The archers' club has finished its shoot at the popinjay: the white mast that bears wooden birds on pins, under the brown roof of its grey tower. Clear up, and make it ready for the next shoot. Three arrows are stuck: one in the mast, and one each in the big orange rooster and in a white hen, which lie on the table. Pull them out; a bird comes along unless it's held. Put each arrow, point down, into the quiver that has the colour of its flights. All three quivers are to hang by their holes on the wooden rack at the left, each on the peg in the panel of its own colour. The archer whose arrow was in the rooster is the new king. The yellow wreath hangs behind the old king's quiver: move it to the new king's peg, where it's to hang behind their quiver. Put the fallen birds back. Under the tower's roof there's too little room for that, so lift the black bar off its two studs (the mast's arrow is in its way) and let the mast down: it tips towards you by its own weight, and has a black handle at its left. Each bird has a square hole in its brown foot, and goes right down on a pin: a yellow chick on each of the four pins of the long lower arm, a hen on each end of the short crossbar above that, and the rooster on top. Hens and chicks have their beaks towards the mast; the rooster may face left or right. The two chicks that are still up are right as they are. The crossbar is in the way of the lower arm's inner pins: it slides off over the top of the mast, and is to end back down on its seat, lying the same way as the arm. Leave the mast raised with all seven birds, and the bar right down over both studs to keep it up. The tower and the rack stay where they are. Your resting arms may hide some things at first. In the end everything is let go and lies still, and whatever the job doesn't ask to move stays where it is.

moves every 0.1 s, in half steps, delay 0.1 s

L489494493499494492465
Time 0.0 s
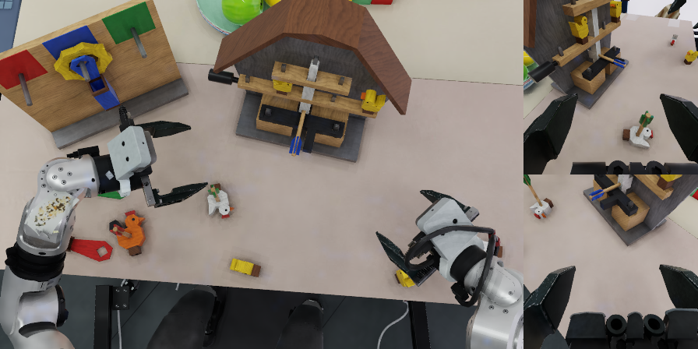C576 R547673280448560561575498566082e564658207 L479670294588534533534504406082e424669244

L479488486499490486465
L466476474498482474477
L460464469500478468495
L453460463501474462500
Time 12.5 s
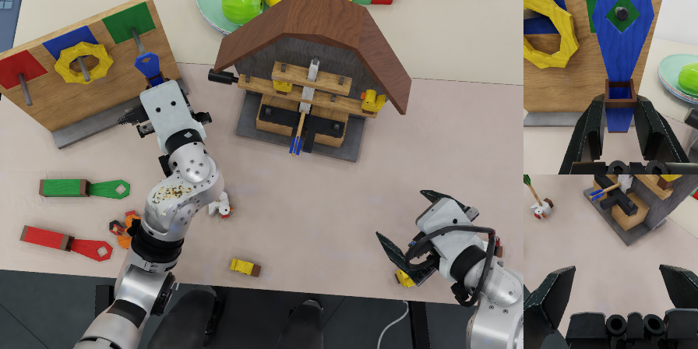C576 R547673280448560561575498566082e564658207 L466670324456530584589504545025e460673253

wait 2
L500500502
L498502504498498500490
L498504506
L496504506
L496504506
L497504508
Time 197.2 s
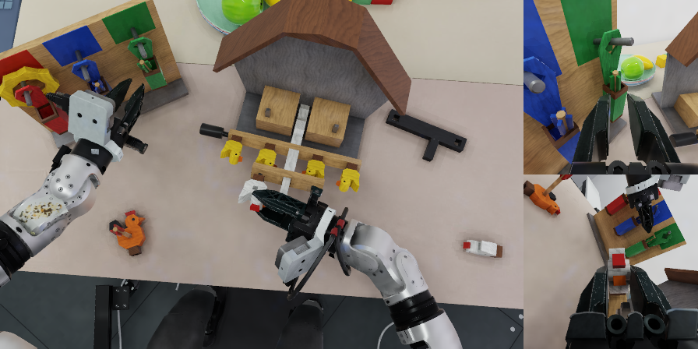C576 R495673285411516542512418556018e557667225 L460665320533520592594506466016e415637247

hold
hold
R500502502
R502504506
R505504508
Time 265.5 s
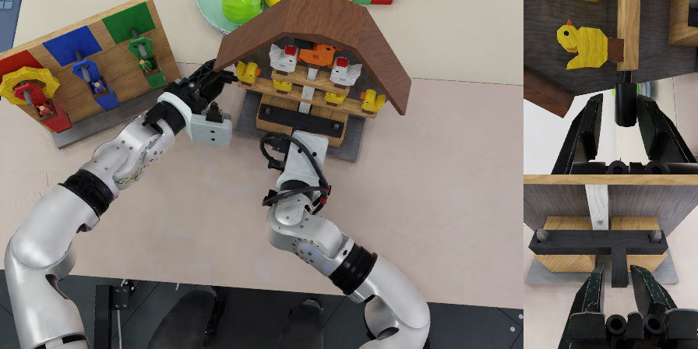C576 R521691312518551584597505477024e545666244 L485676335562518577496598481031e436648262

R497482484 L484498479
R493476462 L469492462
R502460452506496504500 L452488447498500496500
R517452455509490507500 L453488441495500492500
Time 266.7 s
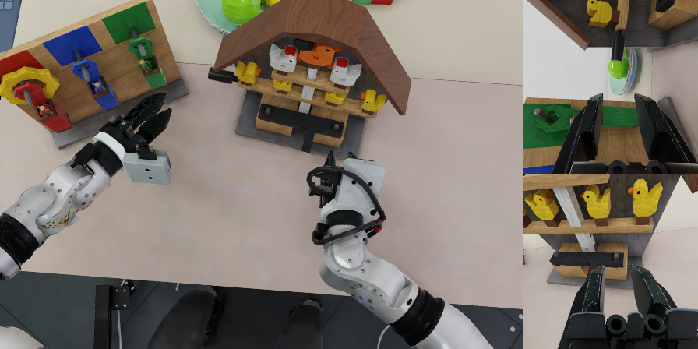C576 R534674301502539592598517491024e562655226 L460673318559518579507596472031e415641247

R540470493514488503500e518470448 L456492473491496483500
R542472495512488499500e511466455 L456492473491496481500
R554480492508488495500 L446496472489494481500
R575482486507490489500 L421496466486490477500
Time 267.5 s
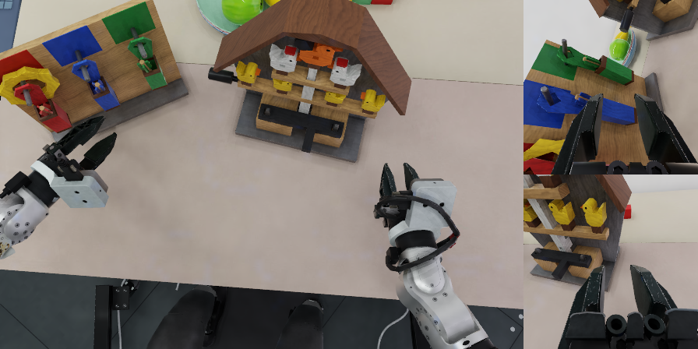C576 R550671297490534594599514505024e567640211 L442671307557517580528588462031e410636235

R542508495499498492500 L440500478487492483500
R536506497500498494500 L438500481487490481500
R532512496498498494500 L428500481487490481500
R538520493495500492500 L414500478484488479500
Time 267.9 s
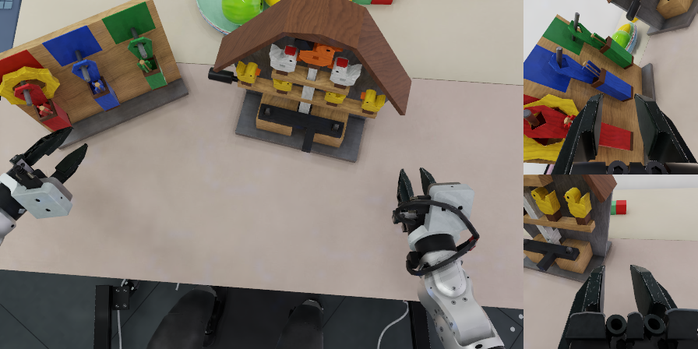C576 R556673296489535593599511508024e566638209 L432671303556518581538581456031e409636232

R530516494496500494500 L431496485489488485500
R524514494496502496500 L439496493491490485500
R518512495 L446500498491490487500
R516510497 L442498502491490489500
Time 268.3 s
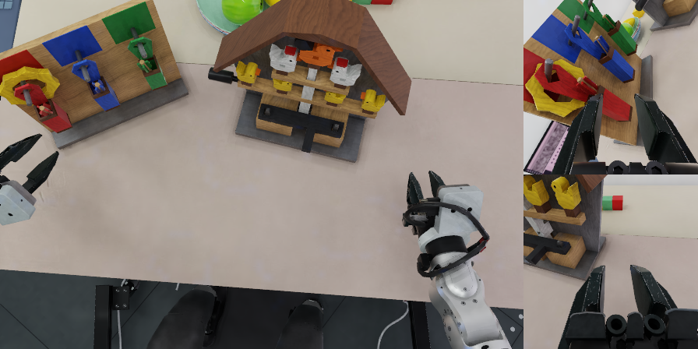C576 R558674295489536592599509508024e566638209 L423671301555517582547574452031e409637232

R514510495 L450498502493490492500
R514510495498502496500 L458500501493492492500
R512510495 L464502501496492494500
R514508497 L466502501496492496500
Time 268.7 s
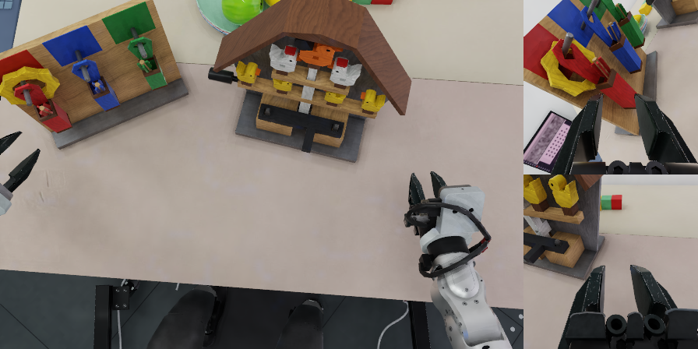C576 R559675295489536593599509509024e566639209 L418670302554517582552570451031e409640234

R514510495 L466502501496492496500
R512510495 L468502500496492496500
R512510495 L468500500496494496500
R512510495 L474500498496494498500
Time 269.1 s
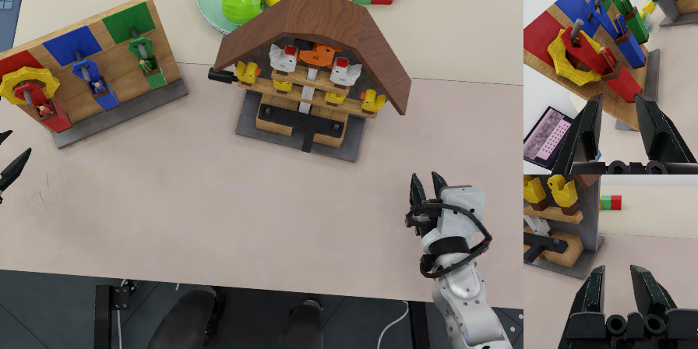C576 R559675295489536593599508509024e566639209 L415670302554518582554568450031e409641234

R512508497 L480502498498494500500
R510508497 L484504497498494500500
R510508497 L486504497498494500500
R506506498 L486504497
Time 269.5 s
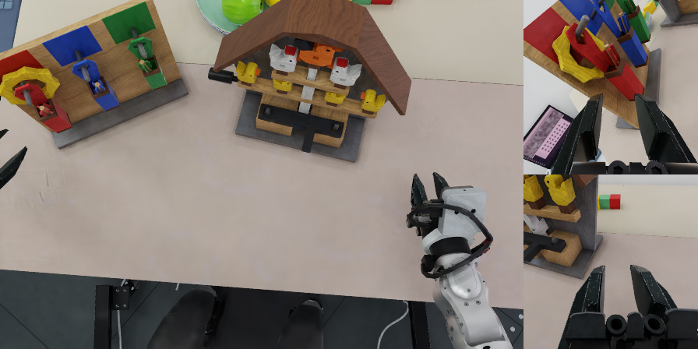C576 R560676295490537592599508508024e566639209 L414670302554517583555567450031e409642235

R504504498 L486504495
R502504498 L488504497
L492502499
L494502498
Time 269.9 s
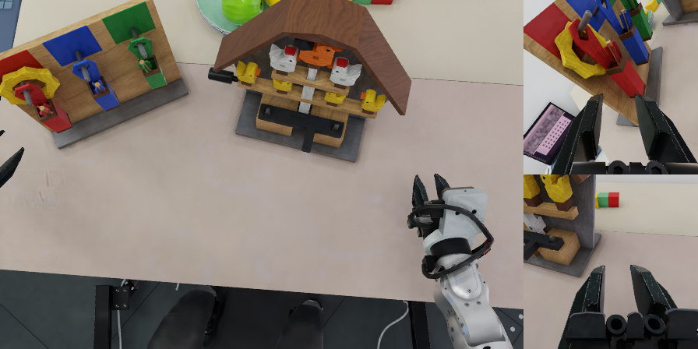C576 R561676294490537592599508508024e566639208 L413670302552518584556567451031e409642234

hold
hold
hold
hold
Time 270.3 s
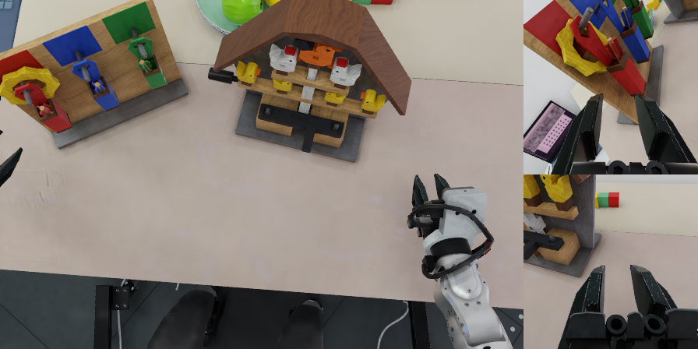C576 R561676294490537592599508508024e566639208 L413670302551518584556567451031e409642234

hold
hold
hold
hold
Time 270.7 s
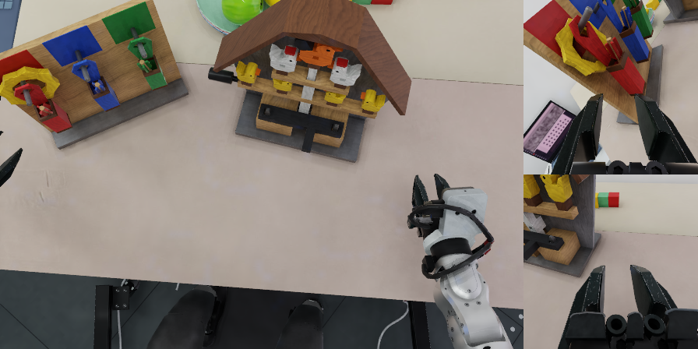C576 R561676294490537592599508508024e566639208 L413671302552518584556567451031e409642234

hold
hold
hold
hold
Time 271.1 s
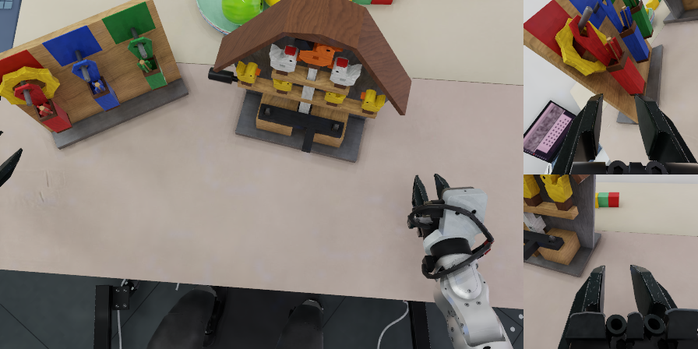C576 R561676294490537592599508508024e566639208 L413671302552518584556567451031e409642234

hold
hold
hold
hold
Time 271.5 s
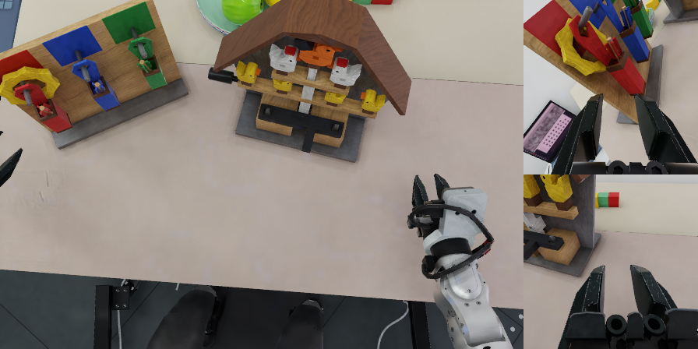C576 R561676294490537592599508508024e566639208 L413671302552518584556567451031e409642234

done
